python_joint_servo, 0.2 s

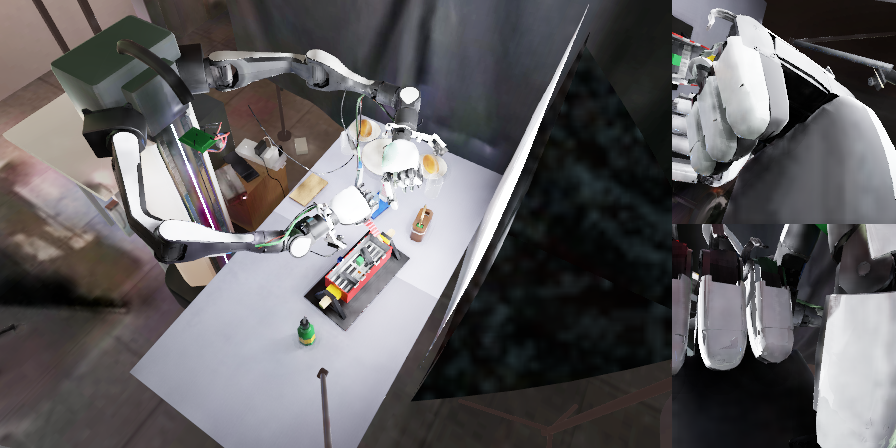R joints -21 -89 87 -35 40 -22, 479 113 175, -36 76 -55, -57 -64 -51, 9, tips 34 87 69, 35 51 74, 22 74 4, 40 70 -7, 51 71 -24. L joints -5 -78 124 107 -72 -9, 590 159 248, -21 -26 -94, 26 -94 20, 79, tips 30 -120 86, 32 -15 89, 20 -70 21, 33 -71 6, 48 -69 -7. Camera 799 -554 1161, -28 49 -83, 87 50 0
right.servo_j([-0.362, -1.550, 1.512, -0.605, 0.696, -0.387])
right.gripper.move(0.009)
right.move_thumb(0.034, 0.087, 0.069)
right.move_index(0.035, 0.051, 0.074)
right.move_middle(0.022, 0.074, 0.004)
right.move_ring(0.040, 0.070, -0.007)
right.move_little(0.051, 0.071, -0.024)
left.servo_j([-0.095, -1.358, 2.159, 1.870, -1.255, -0.149])
left.gripper.move(0.079)
left.move_thumb(0.030, -0.120, 0.086)
left.move_index(0.032, -0.015, 0.089)
left.move_middle(0.020, -0.070, 0.021)
left.move_ring(0.033, -0.071, 0.006)
left.move_little(0.048, -0.069, -0.007)

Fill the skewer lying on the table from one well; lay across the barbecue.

right.servo_j([-0.323, -1.545, 1.575, -0.885, 0.686, -0.233])
right.gripper.move(0.000)
left.gripper.move(0.084)
left.move_thumb(0.030, -0.119, 0.086)
left.move_index(0.033, -0.016, 0.089)
